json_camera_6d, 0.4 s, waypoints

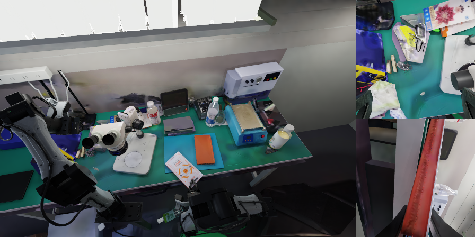R 76 335 822, -8 -70 71, -21 -69 -69, 21. L -459 40 678, -2 16 99, 100 -3 2, 98. Camera 862, -2 -62 -78
{"right": {"position": [0.076, 0.335, 0.822], "rotation": [-0.974, 0.205, 0.097, -0.213, -0.687, -0.695], "gripper": 0.021}, "left": {"position": [-0.459, 0.040, 0.678], "rotation": [-0.036, -0.986, 0.160, 0.999, -0.033, 0.023], "gripper": 0.098}}

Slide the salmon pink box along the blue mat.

{"right": {"position": [0.069, 0.313, 0.796], "rotation": [-0.985, 0.168, 0.049, -0.154, -0.703, -0.694], "gripper": 0.000}, "left": {"position": [-0.459, 0.040, 0.677], "rotation": [-0.036, -0.986, 0.160, 0.999, -0.033, 0.022], "gripper": 0.098}}
